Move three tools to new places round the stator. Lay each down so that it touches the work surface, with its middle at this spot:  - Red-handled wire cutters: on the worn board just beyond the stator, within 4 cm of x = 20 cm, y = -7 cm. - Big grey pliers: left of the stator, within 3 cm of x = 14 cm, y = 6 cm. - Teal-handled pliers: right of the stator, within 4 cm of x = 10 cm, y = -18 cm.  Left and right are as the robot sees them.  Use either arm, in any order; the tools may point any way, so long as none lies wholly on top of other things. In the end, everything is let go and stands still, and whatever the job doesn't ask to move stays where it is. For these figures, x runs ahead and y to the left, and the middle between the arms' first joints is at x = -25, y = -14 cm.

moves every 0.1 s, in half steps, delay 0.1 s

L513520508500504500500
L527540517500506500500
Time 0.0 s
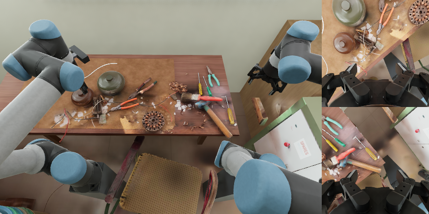C560 R612665371501600499577498437085 L413667370500600498575499434085

L551576531500514500494
L572606541500520500494
L590636552500528500489
L605658559500536500489
L613672562500540500488
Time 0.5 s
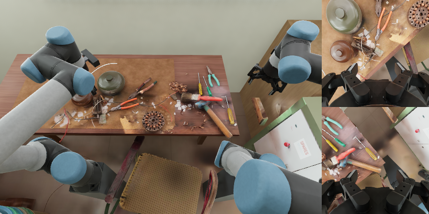C560 R612665371501600499577498437085 L420675375500600499571499430082

L619680565502544500491
L613682562502544500491
L608680557502544502493
L589674546500538502495
L571666537500534502500
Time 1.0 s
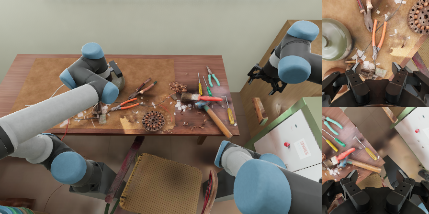C560 R612665371501600499577498437085 L439703386501600500553500415069

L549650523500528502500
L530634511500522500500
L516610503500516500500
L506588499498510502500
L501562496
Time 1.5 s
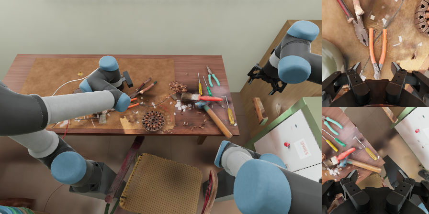C560 R612665371501600499577498437085 L446722391501600501541500409067

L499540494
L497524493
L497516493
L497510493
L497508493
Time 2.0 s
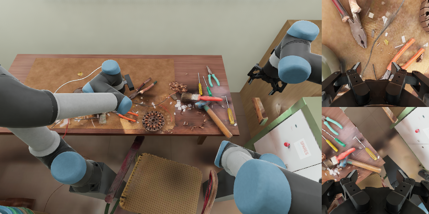C560 R612665371501600499577498437085 L447729391500600500539500408067

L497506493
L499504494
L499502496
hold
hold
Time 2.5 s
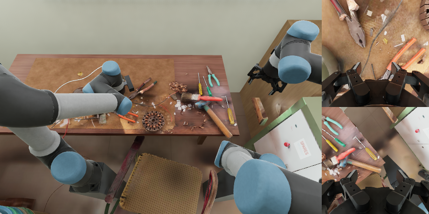C560 R612665371501600499577498437085 L446730390500600499539500408067

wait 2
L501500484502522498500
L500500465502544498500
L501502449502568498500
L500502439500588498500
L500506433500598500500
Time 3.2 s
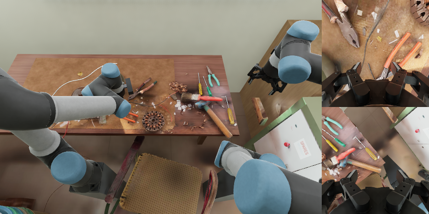C560 R612665371501600499577498437085 L446731387500600500524500403067

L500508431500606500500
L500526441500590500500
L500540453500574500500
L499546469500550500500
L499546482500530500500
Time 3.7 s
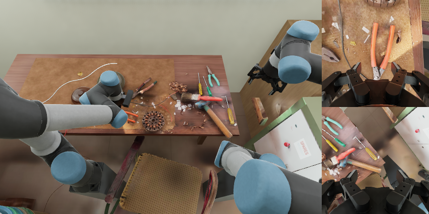C560 R612665371501600499577498437085 L446733377500600500477500403067

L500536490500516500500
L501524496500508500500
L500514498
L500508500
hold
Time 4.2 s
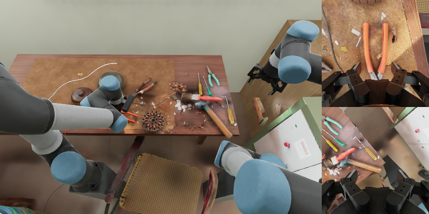C560 R612665371501600499577498437085 L446738375500600500467500406067

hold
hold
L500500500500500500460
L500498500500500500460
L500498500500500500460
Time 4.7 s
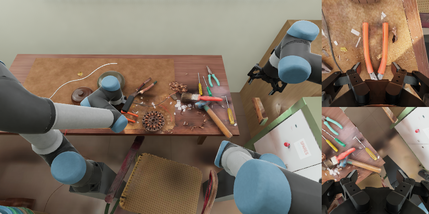C560 R612665371501600499577498437085 L446739376500600500467500406067

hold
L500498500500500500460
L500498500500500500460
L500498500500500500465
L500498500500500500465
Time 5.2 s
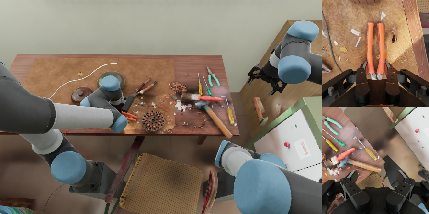C560 R612665371501600499577498437085 L446739375500600499467499406035

L500478500500500500465
L502458500
L511418506502488498490
L520384512502478498490
L564382531502452498490
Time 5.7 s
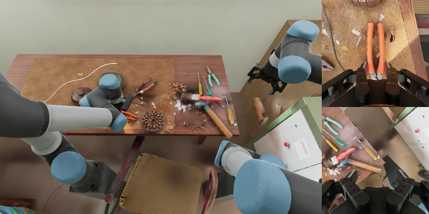C560 R612665371501600499577498437085 L446734375500600499468499405035

L605388551502428500490
L641418567500406500490
L663446577500392500490
L677470582500386500490
L682486585500382500490
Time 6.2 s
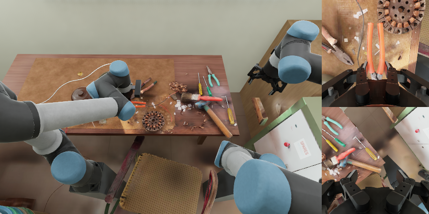C560 R612665371501600499577498437085 L461720383500600500505500400035

L681508582500386500490
L677528582500390500490
L647560566500408500490
L617588553500424500490
L577600534500448498490
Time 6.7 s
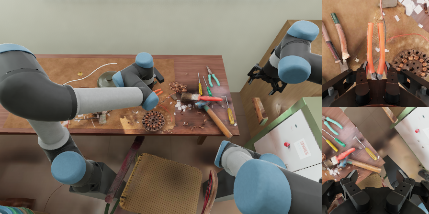C560 R612665371501600499577498437085 L487722394500600500559500419035

L549604523500468498490
L528590513500482498490
L515574507500492500490
L508552503
L504534501
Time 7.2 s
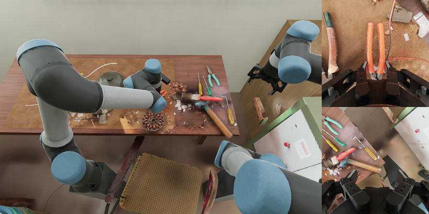C560 R612665371501600499577498437085 L494735398500600500572500431035

L502520500
L500512498
L500508498
hold
hold
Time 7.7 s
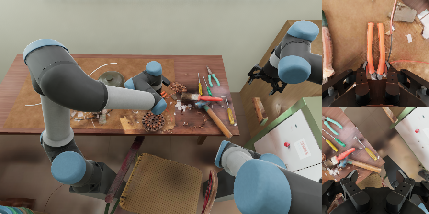C560 R612665371501600499577498437085 L495738398500600500572500431035

hold
hold
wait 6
L500498502502500498528
L500498502502500498528
L500478502502500498528
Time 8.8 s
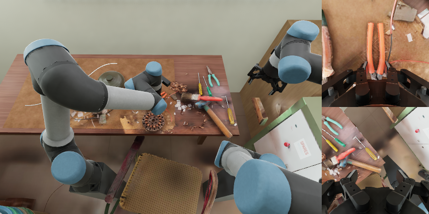C560 R612665371501600499577498437085 L494739398500600500572500431035

L502456502500500500528
L490422508500500500530
L481394517500500500515
L447394546500502500507
L416400573500502500507
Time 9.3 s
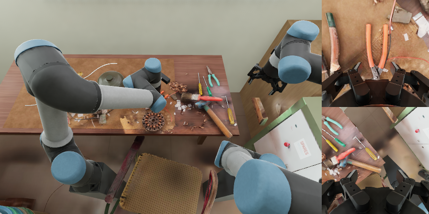C560 R612665371501600499577498437085 L493731399500600500572500431064

L394428593500502500509
L380454603500502500508
L385486600500502500506
L394512593
L419538571
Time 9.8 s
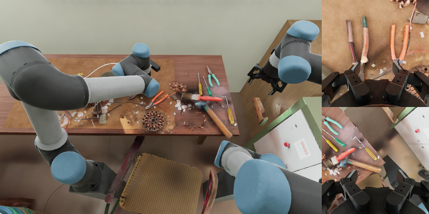C560 R612665371501600499577498437085 L480721409500600500571500430072

L442556553
L464558534
L480556521
L490542512
L493530507
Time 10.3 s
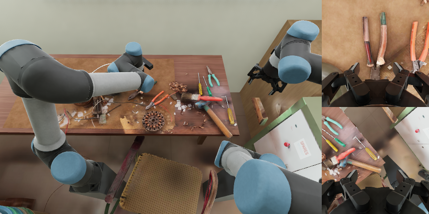C560 R612665371501600499577498437085 L470728418500600500571500430074

L495520503
L496514501
L498510502
L498508502
L498506502
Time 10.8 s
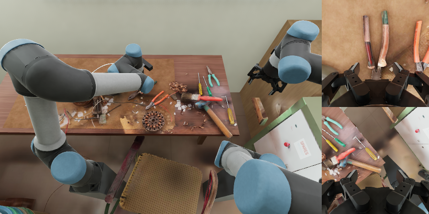C560 R612665371501600499577498437085 L470730419500600500571500430074

L498504502
hold
hold
hold
hold
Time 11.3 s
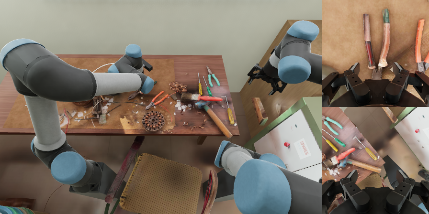C560 R612665371501600499577498437085 L469731419500600500571500430074

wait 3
L502518498
L501540496500496498500
L501552494
L499558492
L500546490
L497534491
L497522491
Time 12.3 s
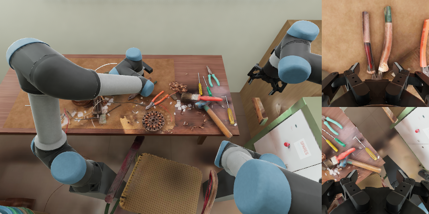C560 R612665371501600499577498437085 L470737419501600500572500431074

L499514492
L499510494
L499508494
L499506494
L499504494
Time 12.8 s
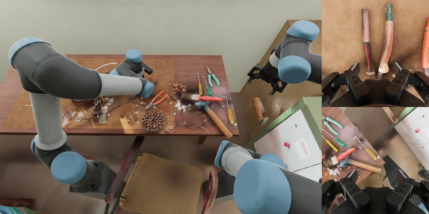C560 R612665371501600499577498437085 L469738419501600500572500431074

L501502496
hold
hold
hold
L500498502500500500460
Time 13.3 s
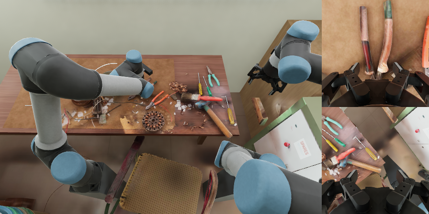C560 R612665371501600499577498437085 L469739418500600500572500431074

L500498502500500500460
L500498502500500500460
hold
L500498502500500500460
L500498502500500500460
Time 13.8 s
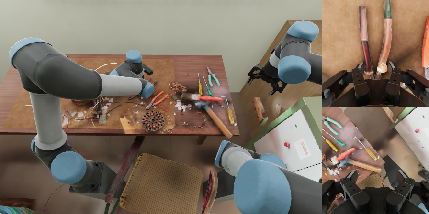C560 R612665371501600499577498437085 L469739418500600500572499431051

L500494502502500500460
L500494502502500500460
L500494502
L500494502
L500494502
L502496502
L502496500
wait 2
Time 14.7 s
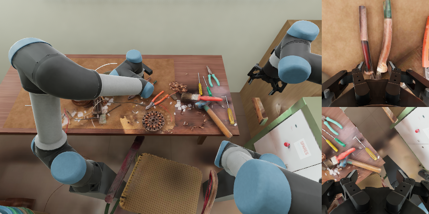C560 R612665371501600499577498437085 L469739418500600500572500431051

hold
L500480500
L498462500
L497426493
L496394487498498500490
